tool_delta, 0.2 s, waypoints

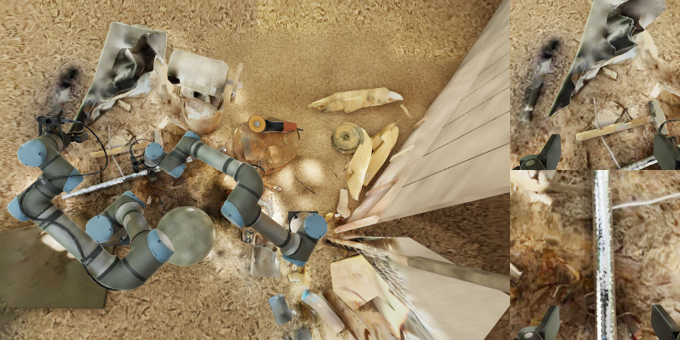R -354 1739 307, -29 95 -11, -33 1 95, 88. L -557 1295 370, -1 86 50, 100 1 0, 88. Camera 1839, 12 98 18, 99 -12 0

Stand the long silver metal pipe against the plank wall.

R495498506499499499500
